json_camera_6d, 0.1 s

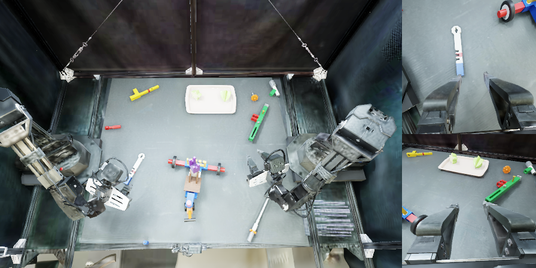R 191 74 916, -38 -67 64, 92 -33 19, 35. L -271 178 891, 27 -17 95, 89 42 -18, 36. Camera 974, 2 -41 -91
{"right": {"position": [0.191, 0.074, 0.916], "rotation": [-0.082, -0.664, -0.743, 0.923, -0.332, 0.194], "gripper": 0.035}, "left": {"position": [-0.271, 0.178, 0.891], "rotation": [0.365, -0.893, -0.263, 0.892, 0.417, -0.178], "gripper": 0.036}}

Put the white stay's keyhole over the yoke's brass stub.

{"right": {"position": [0.187, 0.071, 0.920], "rotation": [-0.066, -0.689, -0.722, 0.945, -0.276, 0.177], "gripper": 0.035}, "left": {"position": [-0.284, 0.182, 0.907], "rotation": [0.334, -0.885, -0.324, 0.903, 0.399, -0.158], "gripper": 0.035}}
